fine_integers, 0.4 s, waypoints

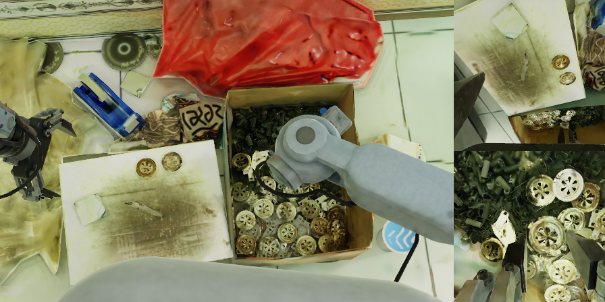R 347 -78 96, 11 2 -99, -65 -75 -9, 38. L 280 293 259, -2 -26 -96, 100 -9 0, 100. Camera 98 13 1178, 24 2 -97, 10 -100 0
34695,-7762,9609,-28824,10849,-1519,3815,28019,29265,25889,21791,19829,-2887,10015

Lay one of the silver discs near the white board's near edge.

30647,-2599,16157,-28632,10344,-765,2760,28023,29267,25886,21766,19854,-2882,10003
